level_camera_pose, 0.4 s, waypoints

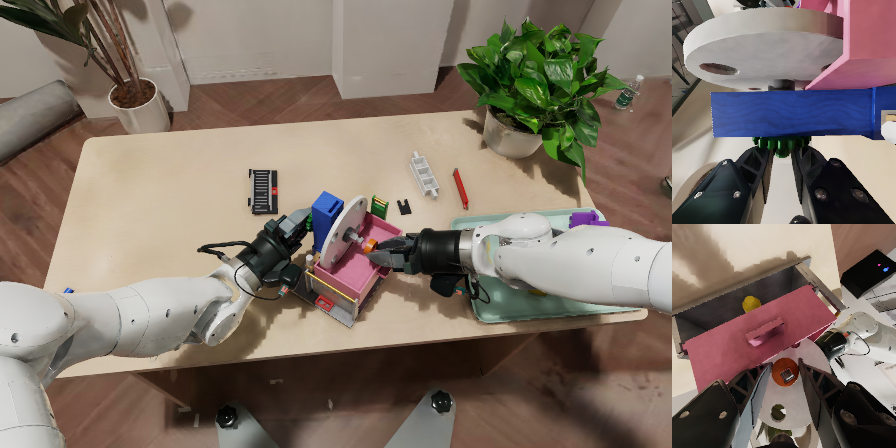R 74 689 384, -85 45 26, -49 -51 -71, 31. L -52 687 457, 66 0 75, -1 100 1, 16. Camera 816, 0 85 53, 100 0 0
R518672346415545526451449429031 L487672364566500575499600501016

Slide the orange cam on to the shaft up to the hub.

R517672347414545526452449429000 L488672364566500575499600501000
